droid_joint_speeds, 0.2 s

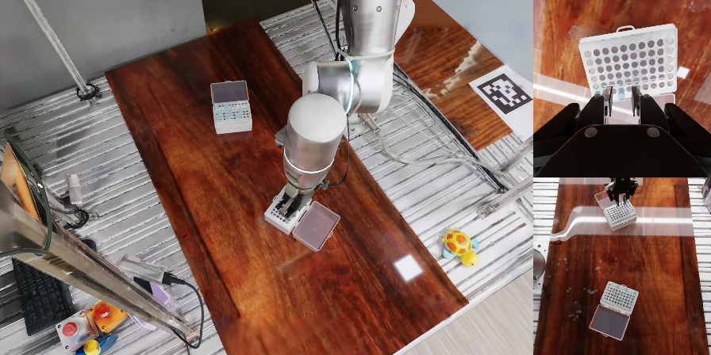R joints 9 -20 37 131 -22 56 135, 374 265 81, 0 0 -100, -95 -31 0, 23. Camera 633 541 1001, -23 -39 -89, -88 48 2

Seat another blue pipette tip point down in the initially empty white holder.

[0.04, -0.05, -0.06, 0.01, -0.07, 0.06, 0.04, 0.77]
